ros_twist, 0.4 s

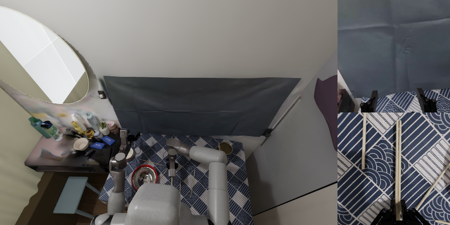R 388 -39 18, -21 1 -98, 1 100 0, 9. L 576 245 244, 96 -11 -26, -11 -99 -1, 70. Camera -54 -62 1183, 66 4 -75, 3 -100 -3

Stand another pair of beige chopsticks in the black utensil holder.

right_twist: {linear: {x: 0.021, y: -0.068, z: 0.167}, angular: {x: 0.10, y: -0.67, z: 0.08}}
right_gripper: {position: 0.000}
left_twist: {linear: {x: 0.000, y: 0.000, z: 0.000}, angular: {x: 0.00, y: 0.00, z: 0.00}}
left_gripper: {position: 0.070}
